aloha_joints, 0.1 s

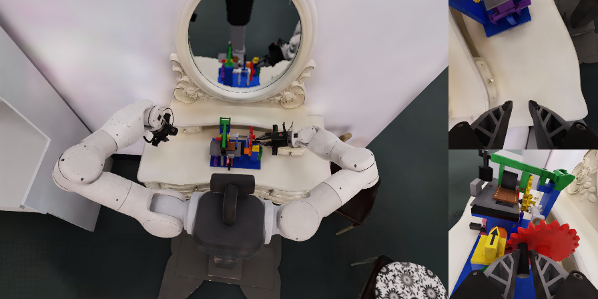R joints 14 -37 -51 -86 64 -33 37, 443 -125 124, 13 87 -48, 97 0 25, 14. L joints -77 -41 84 -114 -38 5 -53, 387 290 230, 19 -10 -98, -93 29 -21, 21. Camera -199 12 1242, 47 2 -88, 6 -100 1
[-1.351, -0.708, 1.475, -1.982, -0.662, 0.080, -0.929, 0.26, 0.249, -0.641, -0.896, -1.493, 1.109, -0.571, 0.645, 0.17]

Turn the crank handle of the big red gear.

[-1.351, -0.708, 1.475, -1.982, -0.662, 0.080, -0.929, 0.26, 0.235, -0.645, -0.895, -1.486, 1.105, -0.584, 0.637, 0.15]
